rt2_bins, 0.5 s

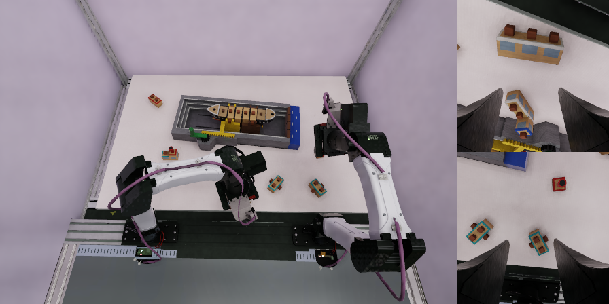R 246 -294 211, 58 7 -81, 13 -99 1, 54. L 133 -1 100, -13 -14 -98, -33 94 -9, 68. Camera -168 6 935, 48 2 -88, 2 -100 -2

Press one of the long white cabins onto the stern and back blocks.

0 127 128 128 128 128 128 100 108 128 118 141 119 113 57
